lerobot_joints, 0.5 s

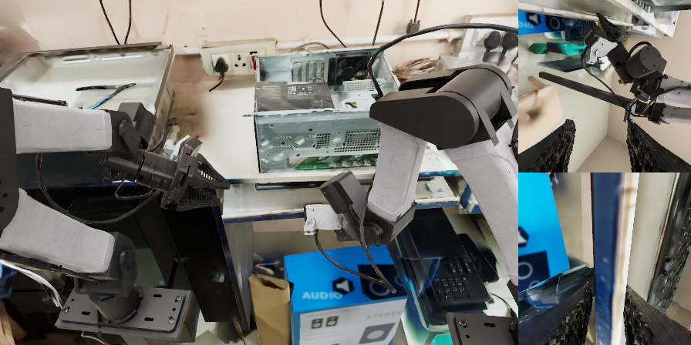R joints 49 131 40 42 29 -61, 324 -67 -96, 75 11 -65, 64 11 76, 28. L joints 2 67 29 -39 57 -16, 186 173 94, 14 -83 -54, 10 -53 84, 45. Camera -250 2 549, 73 15 -67, 13 -99 -8
{"right_j1.pos": 49.3, "right_j2.pos": 130.9, "right_j3.pos": 40.2, "right_j4.pos": 42.5, "right_j5.pos": 29.3, "right_j6.pos": -60.9, "right_grip.pos": 30, "left_j1.pos": 2.0, "left_j2.pos": 66.6, "left_j3.pos": 29.2, "left_j4.pos": -39.4, "left_j5.pos": 56.5, "left_j6.pos": -16.1, "left_grip.pos": 48}

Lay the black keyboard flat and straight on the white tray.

{"right_j1.pos": 46.8, "right_j2.pos": 133.6, "right_j3.pos": 44.0, "right_j4.pos": 44.1, "right_j5.pos": 27.8, "right_j6.pos": -63.8, "right_grip.pos": 0, "left_j1.pos": 2.0, "left_j2.pos": 66.6, "left_j3.pos": 29.2, "left_j4.pos": -39.4, "left_j5.pos": 56.5, "left_j6.pos": -16.1, "left_grip.pos": 49}
